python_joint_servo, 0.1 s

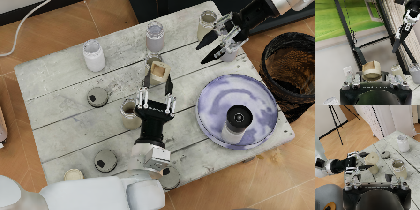R joints 16 41 -64 65 66 -27 -69, 561 -144 513, 0 83 -56, 87 -28 -41, 62. L joints -13 -64 105 -98 -50 -29 -68, 572 -41 474, 87 -50 6, -45 -82 -34, 46. Camera 123 156 1265, 42 -18 -89, -39 -92 0
right.servo_j([0.282, 0.714, -1.110, 1.129, 1.159, -0.463, -1.196])
right.gripper.move(0.062)
left.servo_j([-0.233, -1.125, 1.837, -1.711, -0.881, -0.503, -1.189])
left.gripper.move(0.046)

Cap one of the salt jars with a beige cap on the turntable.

right.gripper.move(0.063)
left.servo_j([-0.184, -1.156, 1.836, -1.635, -0.780, -0.519, -1.214])
left.gripper.move(0.000)
